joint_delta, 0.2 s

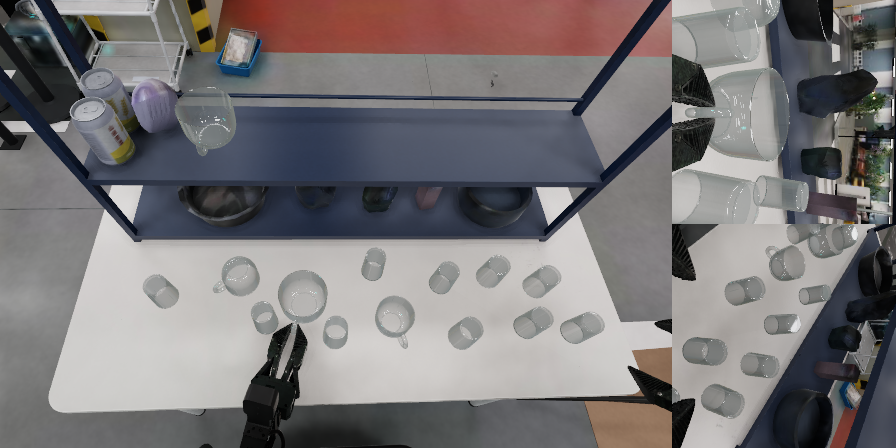R joints 53 -40 -61 -116 -30 20 69, 281 -479 223, 58 52 -63, 67 -74 1, 95. L joints 20 28 -39 -107 11 -7 29, 361 68 39, 93 -24 -27, -25 -97 0, 9. Camera 148 16 849, 49 -5 -87, -3 -100 3

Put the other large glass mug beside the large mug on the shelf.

L506508503470503521505491
